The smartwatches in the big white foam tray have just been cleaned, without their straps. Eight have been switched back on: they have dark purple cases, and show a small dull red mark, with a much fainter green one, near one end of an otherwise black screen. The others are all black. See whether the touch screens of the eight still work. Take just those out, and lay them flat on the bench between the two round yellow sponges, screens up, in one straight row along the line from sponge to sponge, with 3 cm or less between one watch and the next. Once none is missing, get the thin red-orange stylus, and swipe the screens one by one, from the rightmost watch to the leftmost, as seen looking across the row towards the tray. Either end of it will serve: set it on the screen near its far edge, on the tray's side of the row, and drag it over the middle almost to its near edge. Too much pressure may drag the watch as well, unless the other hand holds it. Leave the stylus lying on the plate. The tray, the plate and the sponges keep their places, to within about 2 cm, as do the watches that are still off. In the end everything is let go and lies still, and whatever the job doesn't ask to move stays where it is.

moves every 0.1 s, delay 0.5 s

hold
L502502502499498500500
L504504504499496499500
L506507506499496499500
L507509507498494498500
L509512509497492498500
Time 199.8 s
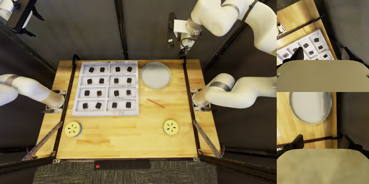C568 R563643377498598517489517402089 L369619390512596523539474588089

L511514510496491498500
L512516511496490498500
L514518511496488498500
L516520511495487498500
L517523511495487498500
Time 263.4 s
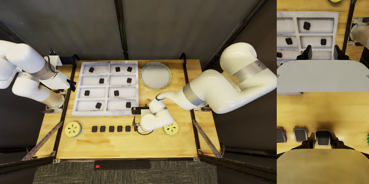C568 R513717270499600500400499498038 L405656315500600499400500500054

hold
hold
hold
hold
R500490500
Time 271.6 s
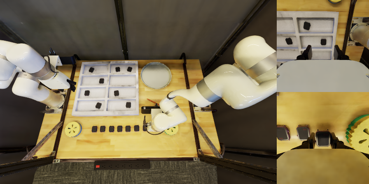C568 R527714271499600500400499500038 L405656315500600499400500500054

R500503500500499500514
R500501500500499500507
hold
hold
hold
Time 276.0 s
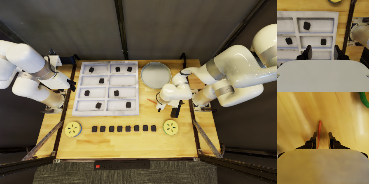C568 R541717312501600500540499592026 L405656315500600499400500500054

hold
hold
hold
R500501500
R500502500
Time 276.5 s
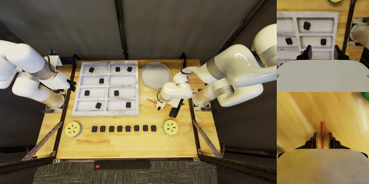C568 R542717313501600500547499588026 L405656315500600499400500500054

R500503500
R500503500
R500503500
R500502500
R500502500
R500502500
R500503500
R500502500
R500502500
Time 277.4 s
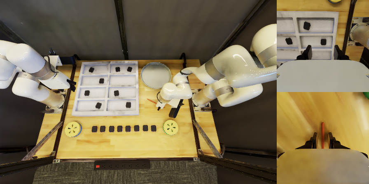C568 R542718313501600500548499588026 L405656315500600499400500500054

hold
R500501500
R500501500
R500501500
R500502500
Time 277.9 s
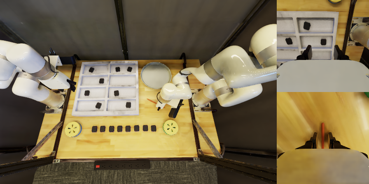C568 R542719313501600500548499588026 L405656315500600499400500500054

hold
hold
R500501500
R500502500
hold
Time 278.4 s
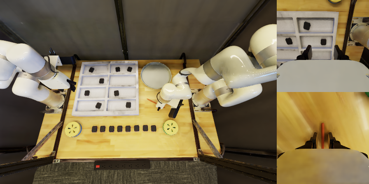C568 R542720313501600500548499588026 L405656315500600499400500500054

hold
R500500500
hold
hold
hold
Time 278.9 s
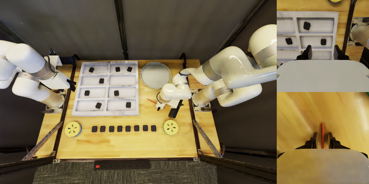C568 R542720313501600500548499588026 L405656315500600499400500500054

R500500500500500500474
R500500500500500500474
R500500500500500500484
R500500500500500500494
R500500500500500500494
R500500500500500500494
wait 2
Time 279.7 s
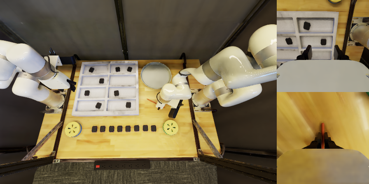C568 R542720313501600500548499588007 L405656315500600499400500500054

R500489500
R500478500
R493464489
R490457478
R485453467
R484454462
R488472476
R493490492
hold
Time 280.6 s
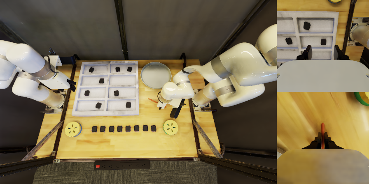C568 R542709309503600501548498588007 L405656315500600499400500500054

hold
R500500498499501500494
R501501495497503499494
R502502490495507497494
R503503485493511495494
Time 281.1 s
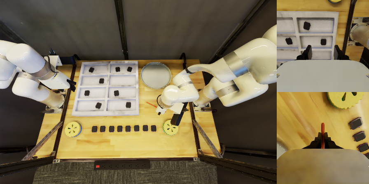C568 R538697300501600500548499588007 L405656315500600499400500500054

R503503481490513494494
R502503477489515493494
R501502475488517492494
R499501472486518492494
R496500471486520491494
R494498470486520490494
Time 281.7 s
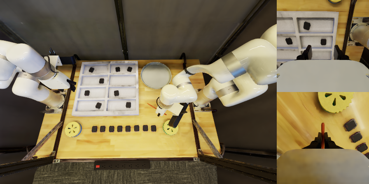C568 R540698293507599488561506579007 L405656315500600499400500500054

R491497470486520491494
R489496472486520491494
R487495473486520491494
R485495476488519492494
R486495480489516493494
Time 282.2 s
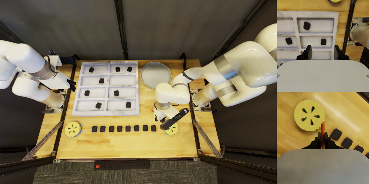C568 R539698278513590459586510550007 L405656315500600499400500500054

R487495484490514494494
R487496488492512495494
R490497491495508496494
R494499495497504498494
R497499498
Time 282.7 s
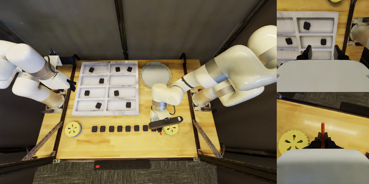C568 R533696264507575435599504515007 L405656315500600499400500500054

hold
hold
hold
hold
R500504496500501500507
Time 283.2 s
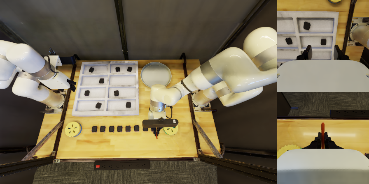C568 R529694260502569428600499502007 L405656315500600499400500500054

R500508492
R502510491
R501509492
R500509491
R500510490
R501508493
R501505494
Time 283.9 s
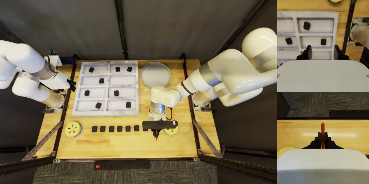C568 R529697258501569428600499501007 L405656315500600499400500500054

R501502493
R501501492
R500501492
R500501492
R501501492
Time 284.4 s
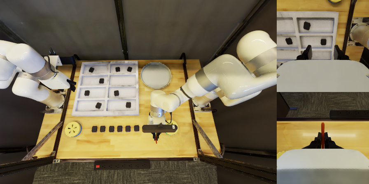C568 R528700254501569428600499501007 L405656315500600499400500500054

R501501492
R500501492
R500501491
R500501491
R487486504
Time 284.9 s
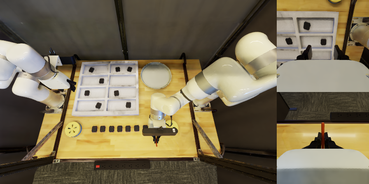C568 R529700249501569428600499501007 L405656315500600499400500500054

R473471516
R472479514499502501500
R482497508498503501500
R490508506498503500500
R490508507498503500500
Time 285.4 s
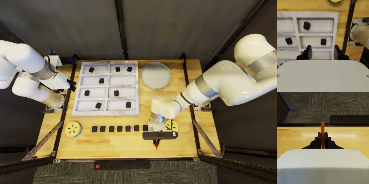C568 R528699247503569428600498502007 L405656315500600499400500500054

R493505504
R493504504499502500500
R490505505499503500500
R489507507499503500500
R489507507498503500500
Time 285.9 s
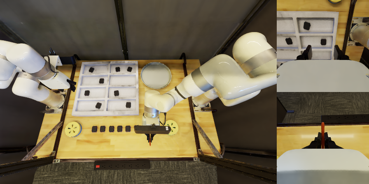C568 R518696252499567426600499498007 L405656315500600499400500500054

R493505505
R498506499
R499506495
R500505493
R500502492
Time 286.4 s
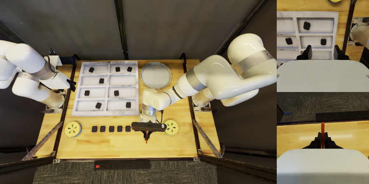C568 R513698255495565424600500493007 L405656315500600499400500500054

R501501492
R501501492
R501501492
R500501492
R500501492
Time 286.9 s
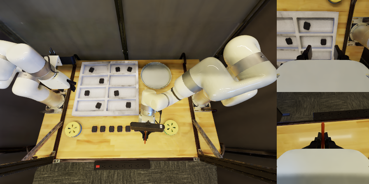C568 R512700253495565424600499492007 L405656315500600499400500500054

R500502491
R500502491
R501501492
R487485503
R472470514
